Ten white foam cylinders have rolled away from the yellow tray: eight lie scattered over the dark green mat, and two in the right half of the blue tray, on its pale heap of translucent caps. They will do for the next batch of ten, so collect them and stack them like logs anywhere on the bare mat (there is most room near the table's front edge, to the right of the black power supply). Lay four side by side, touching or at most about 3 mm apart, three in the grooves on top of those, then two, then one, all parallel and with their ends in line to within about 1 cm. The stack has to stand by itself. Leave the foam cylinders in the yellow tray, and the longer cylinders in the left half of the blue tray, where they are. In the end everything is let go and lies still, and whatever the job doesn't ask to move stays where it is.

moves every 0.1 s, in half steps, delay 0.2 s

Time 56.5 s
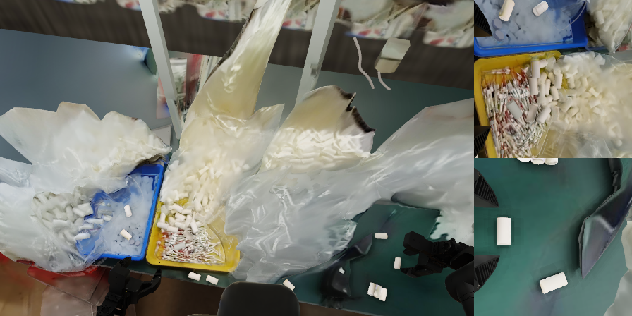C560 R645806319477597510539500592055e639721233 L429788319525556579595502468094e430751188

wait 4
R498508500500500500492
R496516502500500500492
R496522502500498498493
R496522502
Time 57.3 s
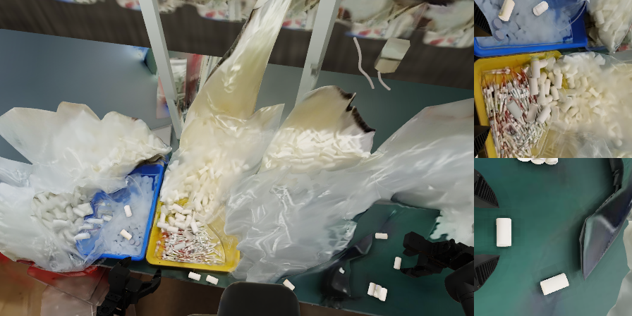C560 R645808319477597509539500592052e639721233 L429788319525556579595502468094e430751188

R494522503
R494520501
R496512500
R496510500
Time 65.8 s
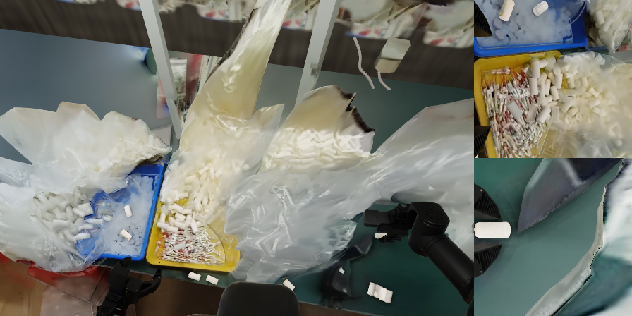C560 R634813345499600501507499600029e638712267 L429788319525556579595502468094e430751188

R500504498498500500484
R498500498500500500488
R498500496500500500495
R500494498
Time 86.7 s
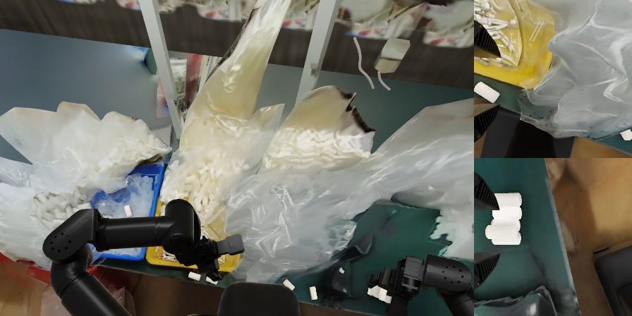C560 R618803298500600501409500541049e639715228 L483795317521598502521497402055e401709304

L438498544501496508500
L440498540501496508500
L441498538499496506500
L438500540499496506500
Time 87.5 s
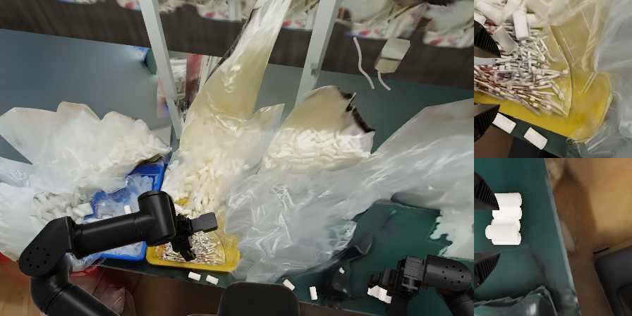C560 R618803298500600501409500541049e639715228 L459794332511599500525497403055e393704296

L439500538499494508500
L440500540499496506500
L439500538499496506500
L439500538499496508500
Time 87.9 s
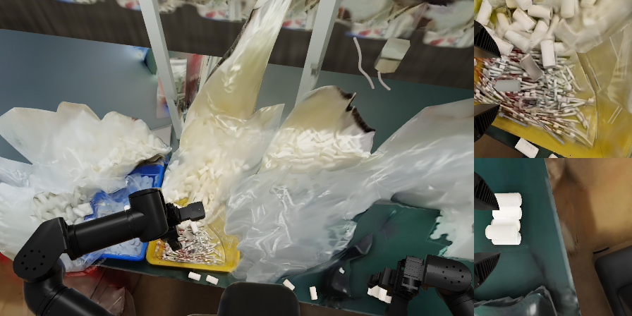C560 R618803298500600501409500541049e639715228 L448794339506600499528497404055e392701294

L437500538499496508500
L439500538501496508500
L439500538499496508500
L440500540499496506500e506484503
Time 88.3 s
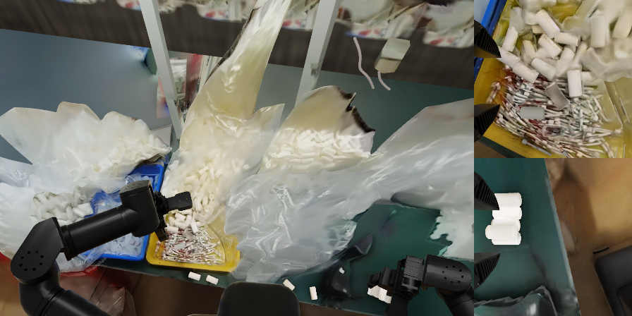C560 R618803298500600501409500541049e639715228 L436794347501600498530498405055e391699293

L440498540499496508500
L438498540499496508500
L438498540499496508500
L437500538499496508500
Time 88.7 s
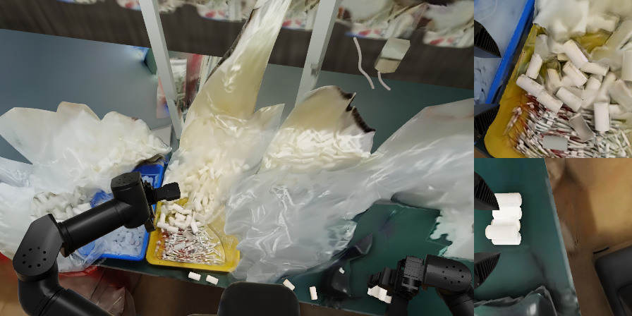C560 R618803298500600501409500541049e639715228 L423794355496600497532498405055e392697293

L445500536501498508500
L455500531501498506500
L462500524498498504500
L477500514
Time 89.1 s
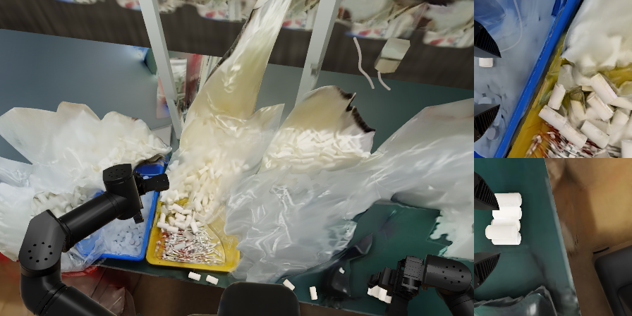C560 R618803298500600501409500541049e639715228 L412794362491600496534500406055e393696295

L481500512
L483500512500500502500
L481502512500498504500
L485502510
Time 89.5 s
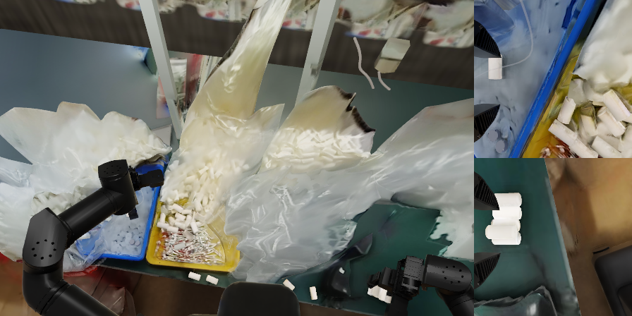C560 R618803298500600501409500541049e639715228 L408794364490599496535499406055e394696296

L487500507
L489500507
L491500507498500502500
L491500507
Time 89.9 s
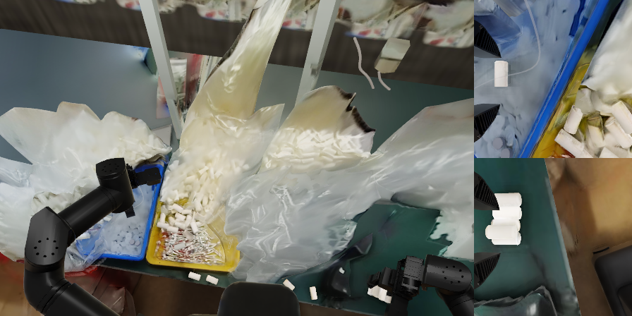C560 R618803298500600501409500541049e639715228 L405794366489599496536500407055e395696296

L491502507
L492502505
hold
hold
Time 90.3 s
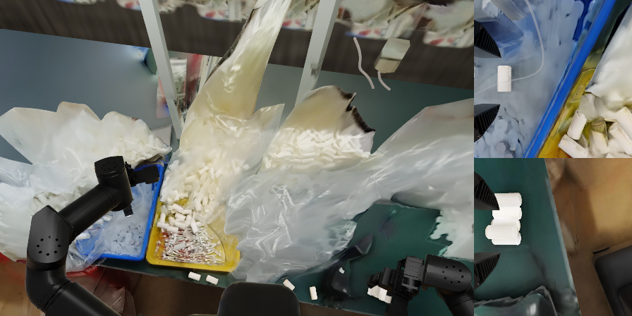C560 R618803298500600501409500541049e639715228 L403794367488599495536500407055e395697297

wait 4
R496500502e500500498
R483500508502504504500e500502500
R465500515505510510500e500502498
R450498519505516514500e500502500
R440496522504520516500e500504502
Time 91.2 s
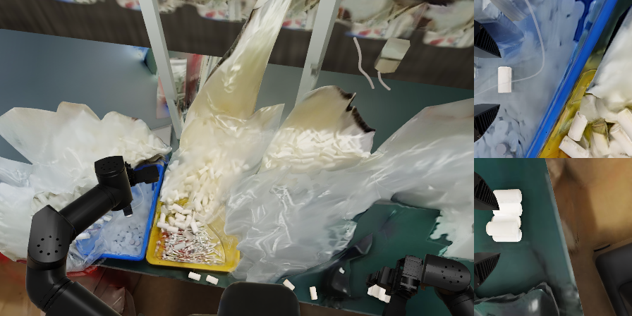C560 R616803299499600502410498543049e639715228 L403794367488599495536500407055e396697297

R430496525504524520500e500506504
R424496528502528522500e500506504
R420494524500530522500e501506506
R422492520498532522500e500506504
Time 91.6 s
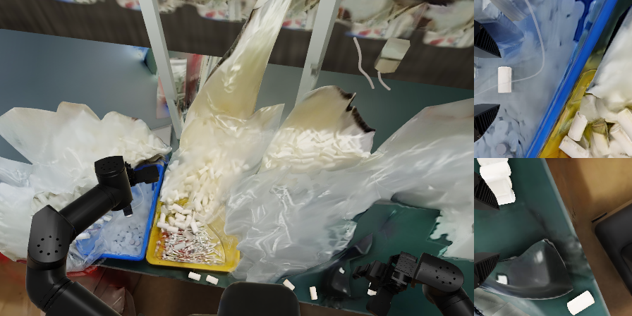C560 R603802304487599507419486557049e639716228 L403794367488599495536500407055e396697297

R423492516494534525500e500506504
R429496509492536523500e501506506
R434500502488536519500e500506504
R439502492484536518500e500506504
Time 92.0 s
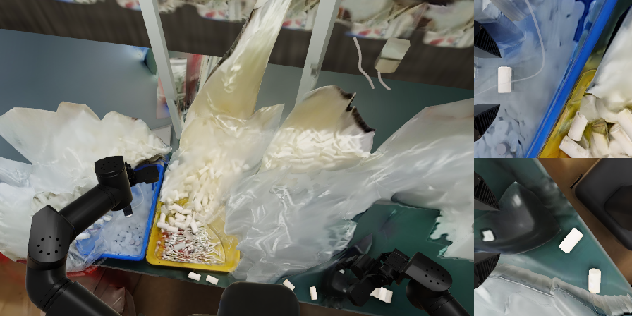C560 R588800308473596509440475576049e639717229 L403794367488599495536500407055e396697297

R446504485483536516500e500506504
R454506478481534514500e500504502
R459510470479530510500e500506504
R467512467478526506500e501506506
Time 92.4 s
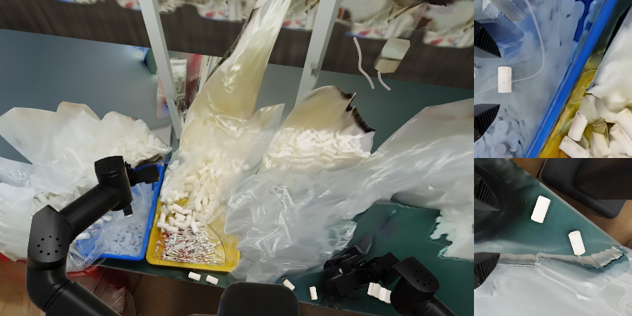C560 R576801306463592507469481593049e639718230 L403794367488599495536500407055e396697297

R470510465480522506500e500504504
R477508466482520504500e500504502
R483508468484516502500e500504502
R486506475488510501500e500502502
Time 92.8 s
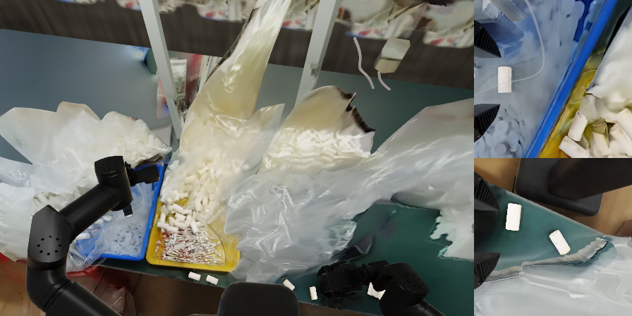C560 R571804300460592500487494599049e639719231 L403794367488599495536500407055e396697297

R493502487494506501500e500502502
R495500494e500500500
hold
hold
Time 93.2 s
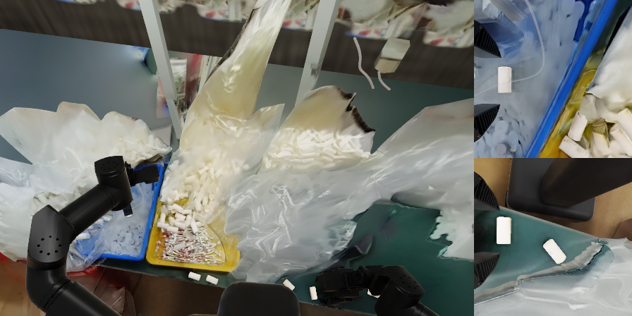C560 R569805296460591497492500600049e639719231 L403794367488599495536500407055e396697297

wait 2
R500508500 L498508500500498500491
R500518500 L494518499498496500491
R500524496498502500500 L492522499498496500493
R498524496 L494522501498496500500
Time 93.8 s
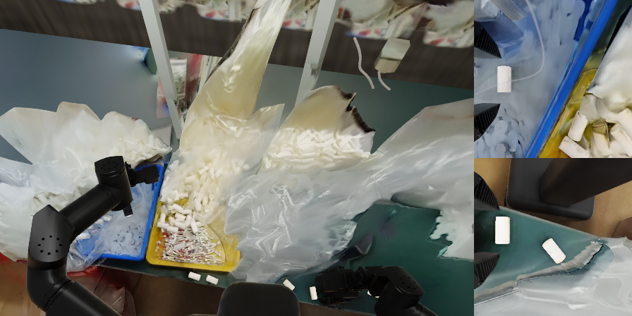C560 R569805296459591498492499600049e640719232 L402795367488599494536499407051e396697298

R496522496498504500500 L498522502
R496522496 L496522502498498498500
R494522497 L496522500
R494522497 L494522501
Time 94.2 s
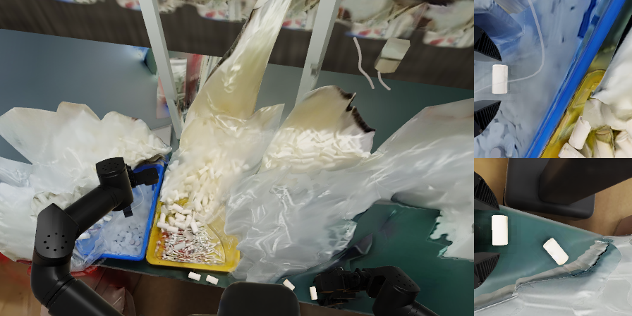C560 R568810296459591498495500600049e640719235 L401801367488599491538497408046e397700300

R496518496 L496518502
R498516498 L498514502
R500508500500500500482 L500504504502500500485
R502502500500500500482 L500498504502500500485
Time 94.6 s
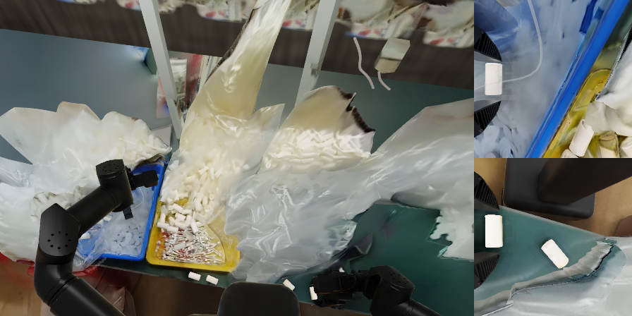C560 R566813296459591498495500600049e641718238 L401804366488599491539496408046e397701300

R502500500500500500486 L500496504500500500488
R500500500500500500495 L502496504500500500495
R502494500 L502492504
R506488499 L502486502
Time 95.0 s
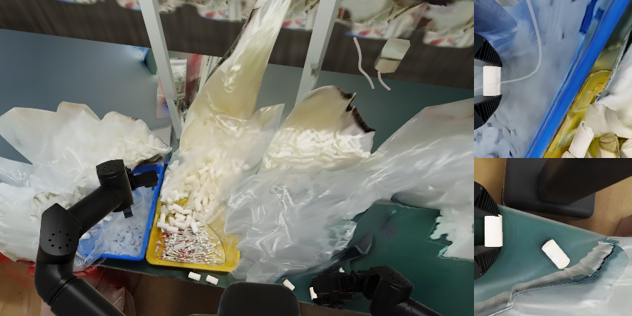C560 R567814296459591498495500600033e641718238 L401804367488599491539496408032e397702301

R506482501 L502478504
R504480502 L502476502
R504478502 L502476502
R504478502 L502476500
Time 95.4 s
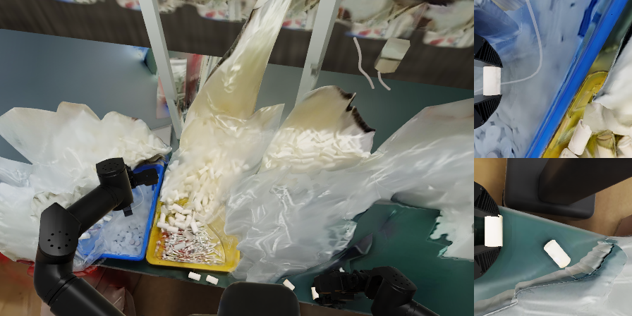C560 R568811296459591498495500600032e640719236 L401802367488599491539496408032e397700300

R502476502 L500476500
R502476502 L500476502
R502478504 L500476502
R502478504 L500474500
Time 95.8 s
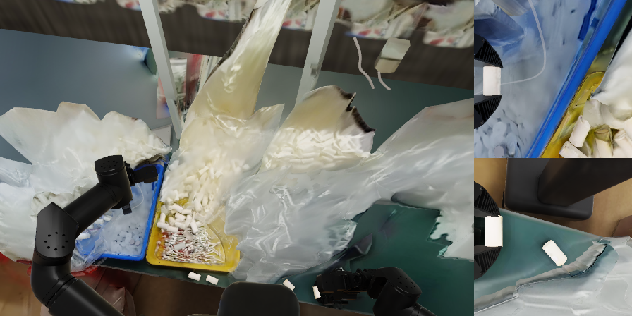C560 R568807295459591498495500600032e640719232 L401797367488599491539496408032e397698300

R502478502 L500474500
R500476502 L500476500
R500480502 L500486500
R500484502 L500494500
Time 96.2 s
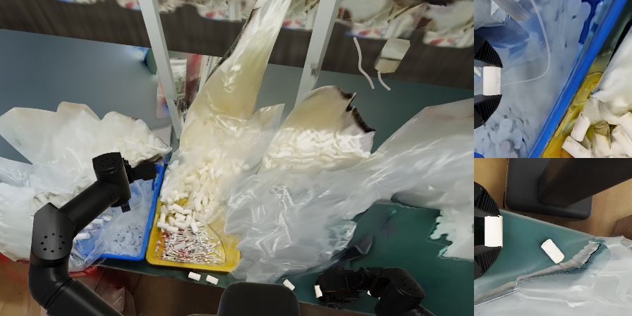C560 R569803296459591498495500600032e639720229 L401792367488599491538496408032e397696299

R500488502
R500490502
R500490500
R500490500
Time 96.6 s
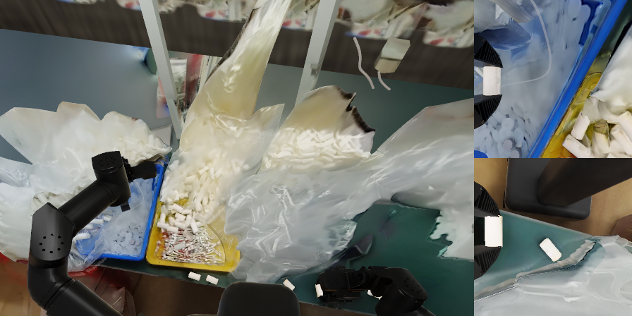C560 R569800296459591498495500600032e639720228 L401791368488599491539496408032e397695298

R500488500
R502488500
R500492502
R500492502
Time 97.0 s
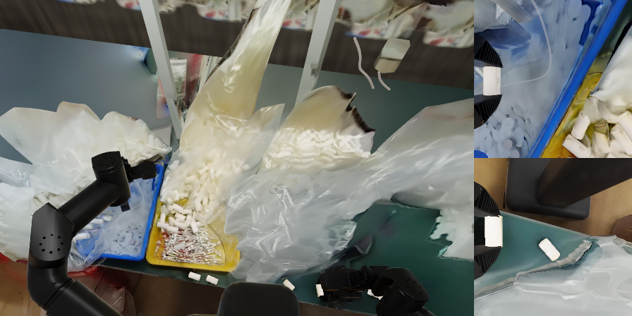C560 R569798296459591498495500600032e638720227 L401791367488599491539496408032e397695298

R500490500
R500488500
R500490500
R500492502
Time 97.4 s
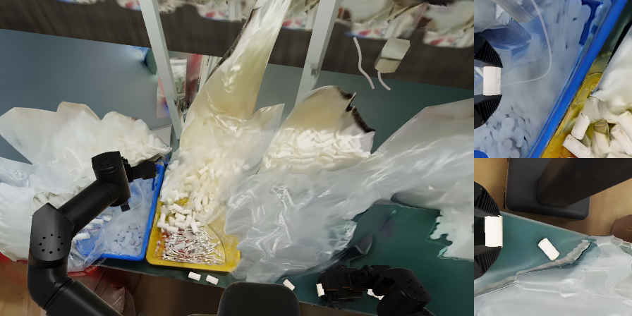C560 R569796296459591498495500600032e638720226 L401791367488599491539496408032e397695298

R500494502
hold
hold
hold
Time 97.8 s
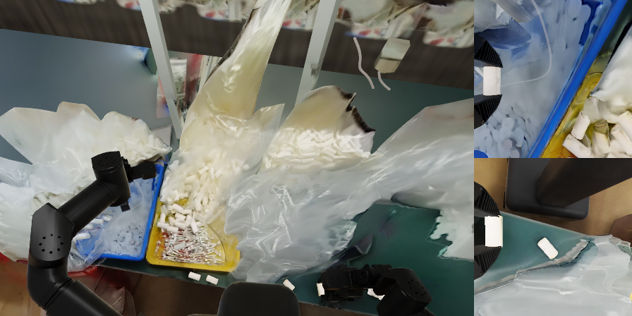C560 R569795296459591498495500600032e638720226 L401791367488599491539496408032e397695298

hold
R515502507500504500500e497502494
R552510523500514498500e492506479
R604520540500526498500e486510459
R651524541502536496500e476514444
R683528526502544496500e469518433
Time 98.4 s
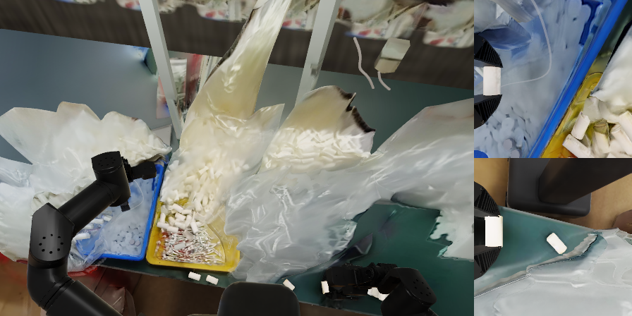C560 R578796300459591501503500600032e636721221 L401791367488599491539496408032e397695298

R691528497500544496500e465518435
R680526472498542496500e466518441
R643520462498534498500e471514455
R589512469498522498500e481508474
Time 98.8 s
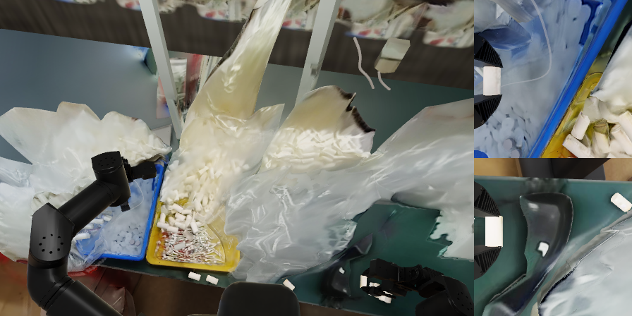C560 R610801301463592511529500596032e631724211 L401791367488599491539496408032e397695298

R539506486498508498500e493504491
R508502499
hold
hold
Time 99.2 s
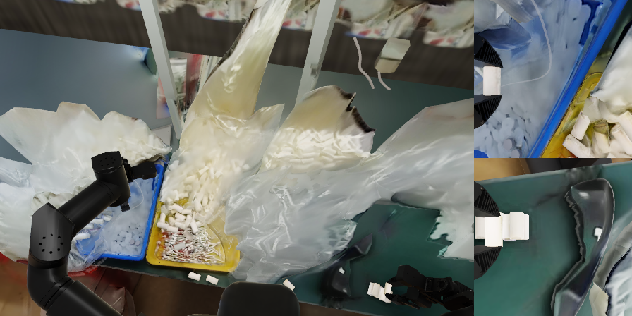C560 R626803296465593515541501591032e628726205 L401791367488599491539496408032e397695298

hold
R497508494
R493512491
R491516491
R489518493
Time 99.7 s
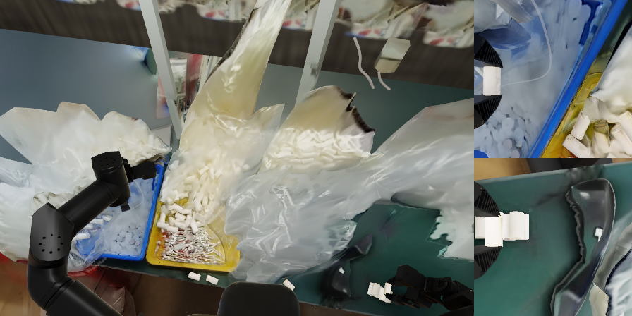C560 R626804296466593515541501591032e628726205 L401791367488599491539496408032e397695298

R491520495
R492518497
R494516499
R496512500
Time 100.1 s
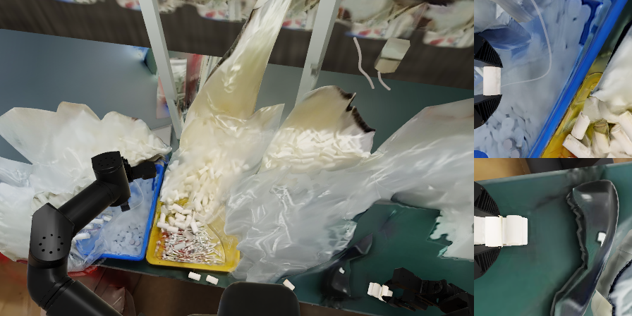C560 R624807295465593515541501591032e627726205 L401791367488599491539496408032e397695298

R498506502500500500518
R498502502502500500518
R500500500502502500514
R500500500500500500505
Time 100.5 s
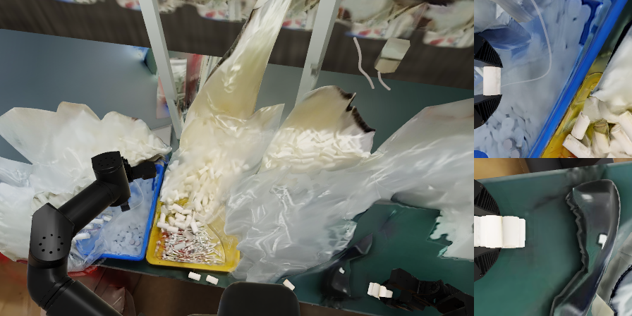C560 R623809295465593515540501591040e627727205 L401791367488599491539496408032e397695298

R502494500
R504488498
R508480497
R506476497
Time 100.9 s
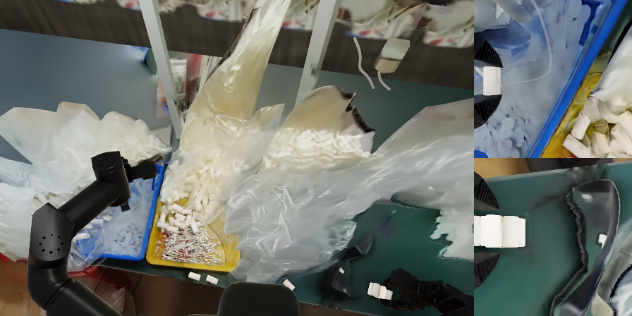C560 R624808295466593515541501591049e627726205 L401791367488599491539496408032e397695298

R506474499
R504474498
R502474498
R502476500
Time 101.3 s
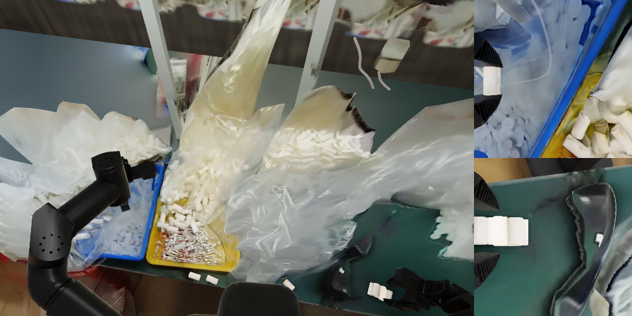C560 R625804295465593515540501591049e627726204 L401791367488599491539496408032e397695298

R502486500
R500494500
hold
hold
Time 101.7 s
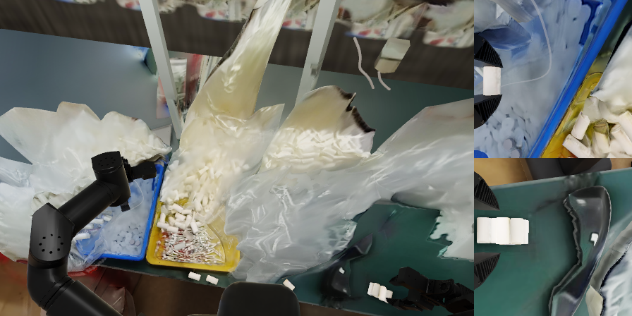C560 R625800295465593515540500592049e626725203 L401791367488599491539496408032e397695298

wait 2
L527500485502500498500
L553500471503502494500
L561498470503506492500
L559498470501504492500
